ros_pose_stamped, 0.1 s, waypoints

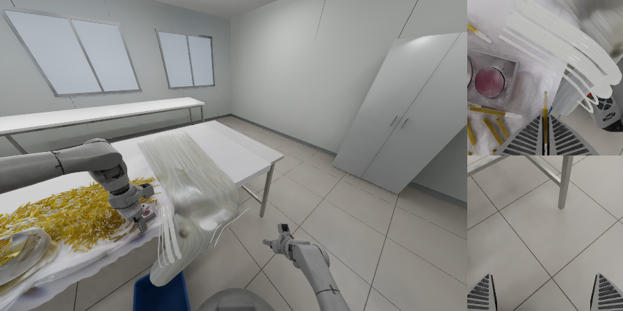R 444 -223 -203, 50 1 -87, -1 -100 -2, 119. L 389 428 30, -6 -1 -100, -50 -86 4, 5. Base. Camera 57 24 644, 84 -1 -54, 0 -100 1
right_pose: {position: {x: 0.4436, y: -0.2230, z: -0.2029}, orientation: {x: -0.966, y: 0.008, z: -0.259, w: 0.008}}
right_gripper: {position: 0.1193}
left_pose: {position: {x: 0.3891, y: 0.4279, z: 0.0304}, orientation: {x: 0.965, y: -0.261, z: -0.026, w: 0.012}}
left_gripper: {position: 0.0047}
base: {forward: 0.0000, left: 0.0000, turn_left: 0.000}

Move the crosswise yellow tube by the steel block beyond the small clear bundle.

right_pose: {position: {x: 0.4434, y: -0.2230, z: -0.2031}, orientation: {x: -0.966, y: 0.008, z: -0.259, w: 0.008}}
right_gripper: {position: 0.1192}
left_pose: {position: {x: 0.4137, y: 0.4330, z: 0.0571}, orientation: {x: 0.978, y: -0.210, z: -0.004, w: 0.003}}
left_gripper: {position: 0.0015}
base: {forward: -0.0006, left: 0.0001, turn_left: 0.000}
